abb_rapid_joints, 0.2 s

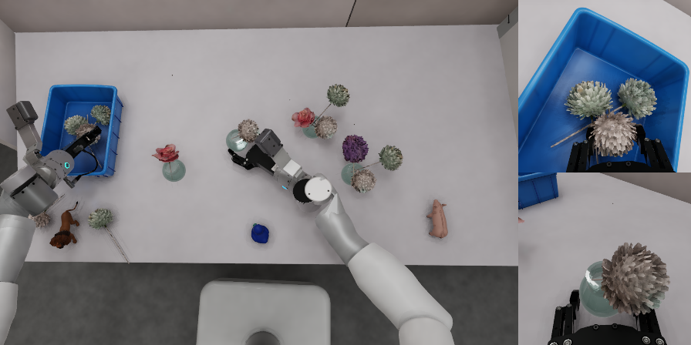R joints 41 13 -61 -55 39 3 13, 603 21 23, 63 69 -34, 74 -67 0, 60. L joints -42 56 50 -64 -105 25 22, 634 410 46, 69 -4 -72, 32 -88 35, 49. Camera 295 -15 895, 25 -1 -97, -4 -100 0
T_ROB_R: MoveAbsJ [41.1,12.7,-61.3,-54.6,38.9,2.8,12.8], vmax, fine, tool0;
T_ROB_R: g_MoveTo 59.6;
T_ROB_L: MoveAbsJ [-42.0,56.3,50.0,-64.1,-105.1,25.4,21.6], vmax, fine, tool0;
T_ROB_L: g_MoveTo 49.0;

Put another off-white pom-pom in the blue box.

T_ROB_R: g_MoveTo 46.8;
T_ROB_L: MoveAbsJ [-41.5,56.4,50.2,-64.0,-105.2,25.4,21.6], vmax, fine, tool0;
T_ROB_L: g_MoveTo 65.7;
